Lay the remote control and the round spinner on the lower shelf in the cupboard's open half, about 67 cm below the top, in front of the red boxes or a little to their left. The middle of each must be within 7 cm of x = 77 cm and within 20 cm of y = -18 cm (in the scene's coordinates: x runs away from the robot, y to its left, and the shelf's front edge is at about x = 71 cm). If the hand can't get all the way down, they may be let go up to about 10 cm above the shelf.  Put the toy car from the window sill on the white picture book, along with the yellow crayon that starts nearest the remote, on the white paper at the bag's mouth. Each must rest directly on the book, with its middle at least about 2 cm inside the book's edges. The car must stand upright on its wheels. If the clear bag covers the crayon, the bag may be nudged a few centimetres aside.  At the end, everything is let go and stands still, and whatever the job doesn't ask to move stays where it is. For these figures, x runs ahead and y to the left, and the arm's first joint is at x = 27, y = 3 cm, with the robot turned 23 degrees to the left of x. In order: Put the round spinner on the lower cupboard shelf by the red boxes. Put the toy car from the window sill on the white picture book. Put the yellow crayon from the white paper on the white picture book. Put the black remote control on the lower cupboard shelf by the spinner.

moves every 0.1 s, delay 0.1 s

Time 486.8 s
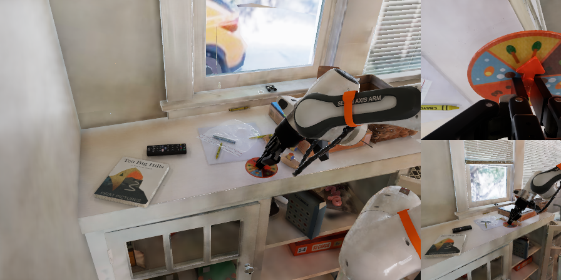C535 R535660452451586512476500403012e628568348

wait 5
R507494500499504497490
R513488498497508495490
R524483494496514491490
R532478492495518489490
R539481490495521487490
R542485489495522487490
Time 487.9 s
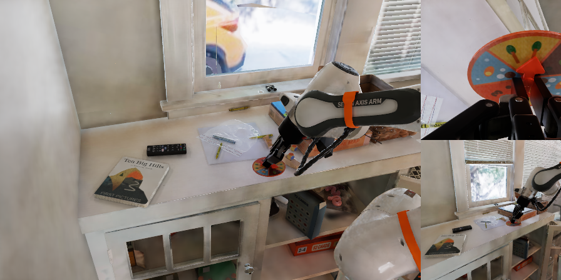C535 R542657450462591513463498407012e623568340

R544492490495523487490
R544497491495524487490
R545503492495524487490
R545507493495524487490
R546511494494523488490
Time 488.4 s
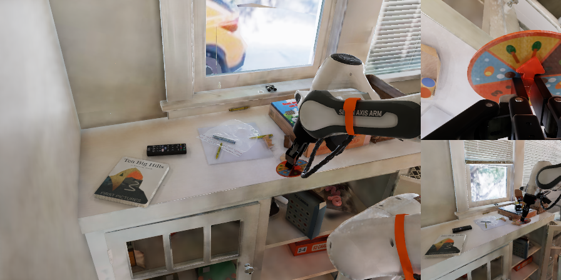C535 R559656447484598515437501423012e615570328

R546514495493523489490
R534511497495517492490
R533514499494516493490
R534517500493517493490
R530516501493514494490
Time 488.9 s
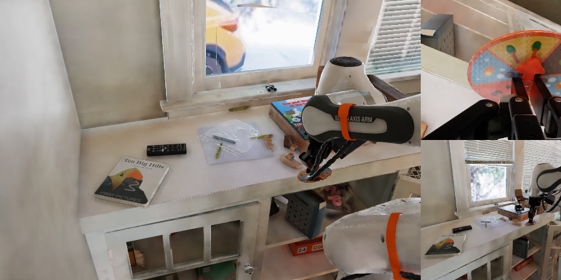C535 R574660445500599510419506441012e606569325

R533519502492515495490
R534521502491516495490
R533519503491515496490
R534522505490515497490
R535524506489515499490
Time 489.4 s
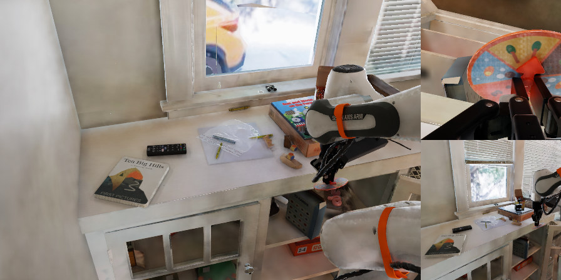C535 R587668443508600500410507458012e599564330

R535525507489515500490
R536528509489515501490
R536531510490515502490
R537534512490516503490
R538536512491515504490
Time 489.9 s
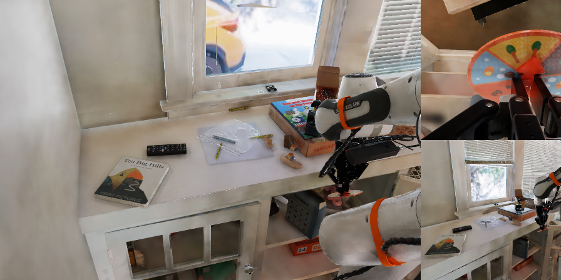C535 R599678442506599485403502475012e595558345

R537537513491515505490
R536537514492515506490
R527530514494511506490
R529529514496510506490
R531530515497509507490
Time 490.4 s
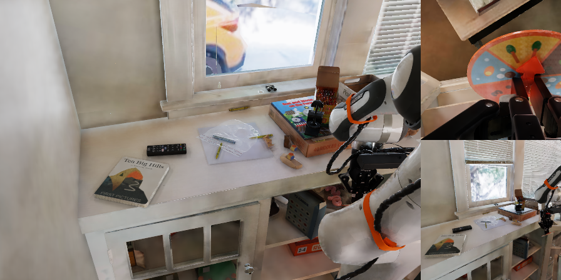C535 R613691443498596474400496495012e594554367

R536532514498510508490
R532527513499508506490
R535527514500507506490
R536528514502507506490
R540530515503508506490
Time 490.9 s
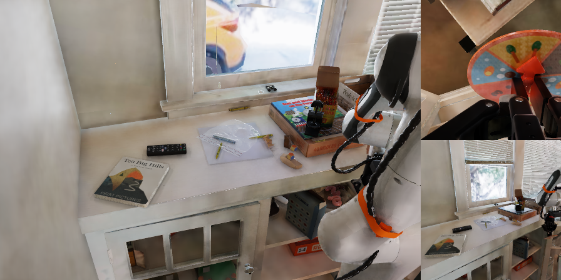C535 R623700445487595472401489508012e595556383

R536526513503506505490
R537528513504506505490
R537530515506506506490
R540533516508507507490
R537528514507505505490
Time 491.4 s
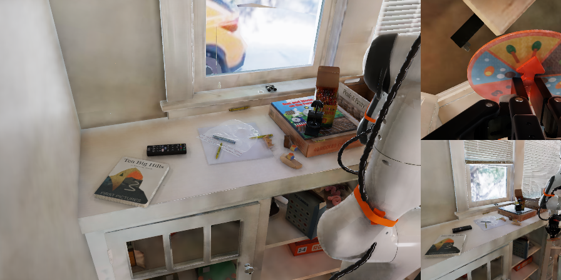C535 R633709446478595477403481517012e597559396

R536531516510504506490
R533535519513504506490
R533539521515505507490
R528531517512503505490
R527534518513503505490
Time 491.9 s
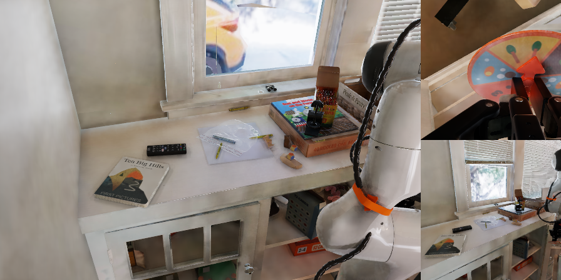C535 R644721449466594491408469523012e604568410

R525537521515503505490
R525541524517503505490
R526546523518503504490
R526549522518503503490
R524551522518503503490
